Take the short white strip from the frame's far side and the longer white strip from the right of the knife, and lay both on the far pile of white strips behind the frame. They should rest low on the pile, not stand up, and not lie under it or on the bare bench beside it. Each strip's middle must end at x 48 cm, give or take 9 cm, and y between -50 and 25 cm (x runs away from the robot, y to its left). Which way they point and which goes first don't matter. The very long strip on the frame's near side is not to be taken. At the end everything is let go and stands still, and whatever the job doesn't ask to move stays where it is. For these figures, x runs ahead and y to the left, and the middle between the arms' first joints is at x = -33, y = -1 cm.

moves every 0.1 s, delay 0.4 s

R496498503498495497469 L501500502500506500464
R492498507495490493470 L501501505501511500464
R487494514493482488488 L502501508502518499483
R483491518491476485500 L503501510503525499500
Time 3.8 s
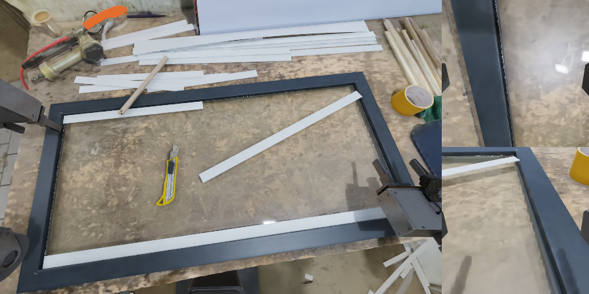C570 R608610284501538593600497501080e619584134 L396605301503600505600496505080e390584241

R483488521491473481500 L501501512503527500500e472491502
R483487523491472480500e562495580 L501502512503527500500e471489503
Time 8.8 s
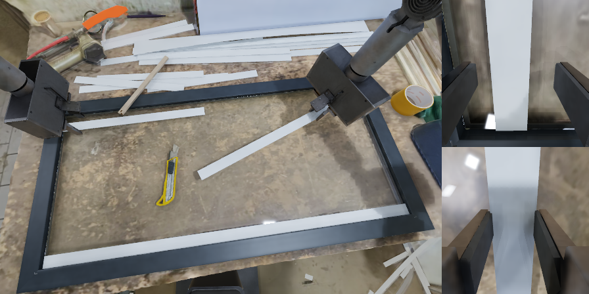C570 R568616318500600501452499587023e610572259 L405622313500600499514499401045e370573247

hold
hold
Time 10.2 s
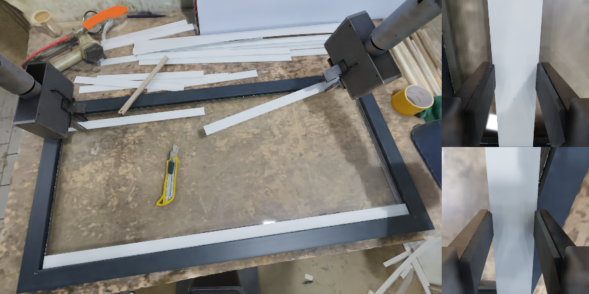C570 R575610338496598518462481591023e612569261 L406625313500600500514500401023e371574246

R520505546510508503490e493496505 L501485489
R519507543508506503490e490493507 L501480492
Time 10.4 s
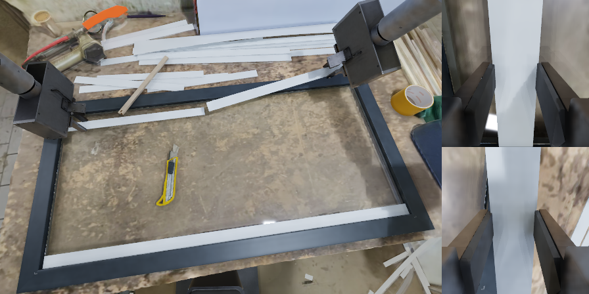C570 R580609352493594532471467590023e613569261 L406625313500600500514500401023e371574246

R517510541507505503490 L501478497
R514510536505504502490 L500487500
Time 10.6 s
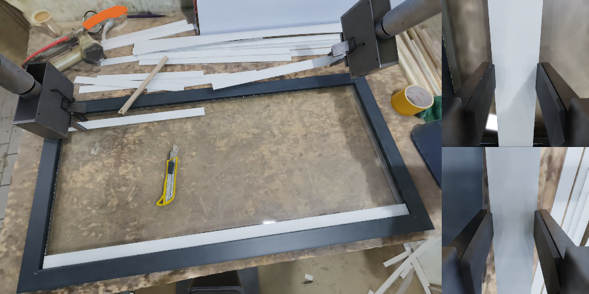C570 R584610362493591541478458588023e614568261 L406625313500600500514500401023e371574246

R513510530503503502490 L500495502
R509507523502502501490
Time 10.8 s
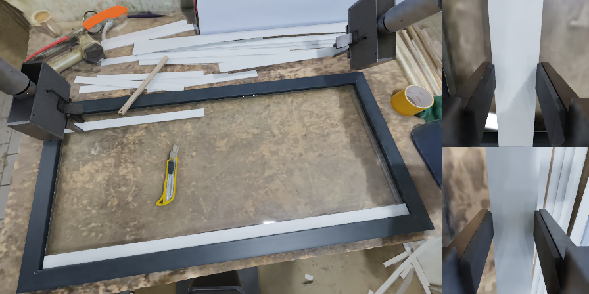C570 R590611372494588548485452586023e613567262 L406622310500600499514499401023e370574246

R506505515502502501490
R502501508
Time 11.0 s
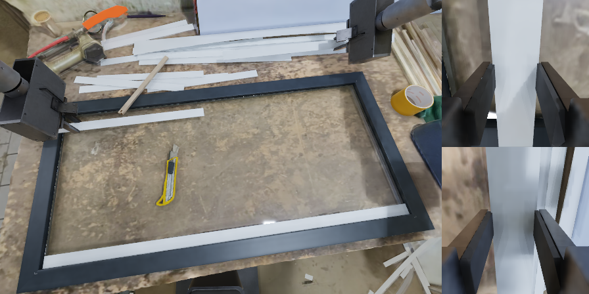C570 R592613379494585552488448584023e612566263 L406619309500600499514499401023e370574246

R501501502
hold
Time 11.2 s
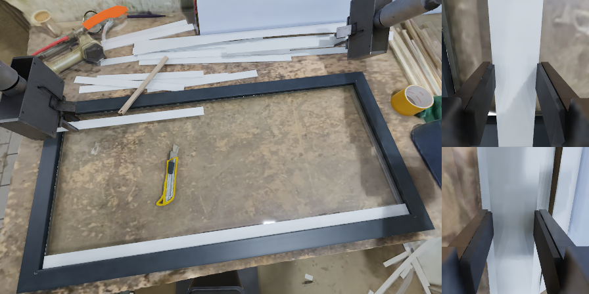C570 R596616386494584554490445583023e611562266 L406618309500600499514499401023e370573247

hold
hold
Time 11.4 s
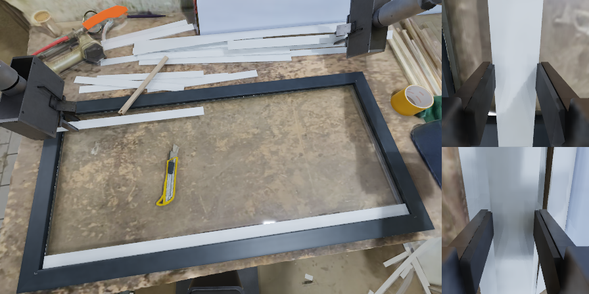C570 R597616389495583555492444583023e610560267 L406618309500600499514499401023e370573247

R499506506 L502491501
R499512512 L504482503501500500490
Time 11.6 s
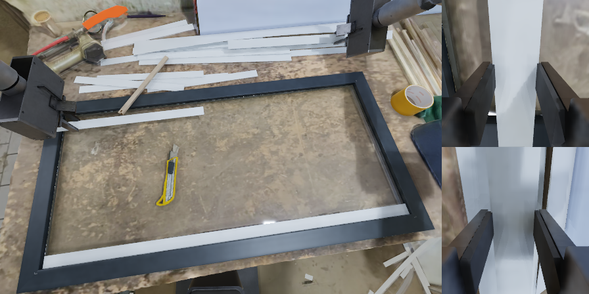C570 R597617389495583556492444583023e610560268 L406618309500600499514499401023e370573247

R498513510 L517483516506501500490
R498512507 L530489526510502501490
R499507503500500500514 L541493534512502501490
